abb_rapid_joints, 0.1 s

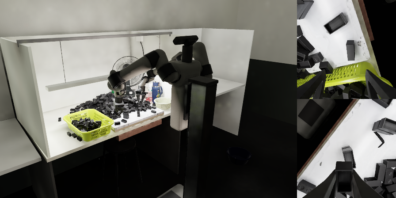R joints -66 21 -80 -63 3 -12 -62, 473 -32 113, -16 27 -95, 78 63 5, 21. L joints -46 56 -64 -108 -28 23 -62, 446 196 99, 14 2 -99, -92 38 -12, 56. Camera -848 990 753, 72 -60 -34, -64 -77 0
T_ROB_R: MoveAbsJ [-66.0,20.9,-79.8,-62.8,2.9,-12.1,-61.9], vmax, fine, tool0;
T_ROB_R: g_MoveTo 20.7;
T_ROB_L: MoveAbsJ [-45.8,55.8,-64.2,-108.2,-27.8,22.6,-62.5], vmax, fine, tool0;
T_ROB_L: g_MoveTo 56.1;

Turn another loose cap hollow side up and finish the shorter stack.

T_ROB_R: MoveAbsJ [-67.6,19.3,-81.3,-63.6,0.6,-10.3,-61.1], vmax, fine, tool0;
T_ROB_R: g_MoveTo 15.6;
T_ROB_L: MoveAbsJ [-46.1,52.6,-65.2,-105.7,-30.0,26.1,-65.3], vmax, fine, tool0;
T_ROB_L: g_MoveTo 57.4;
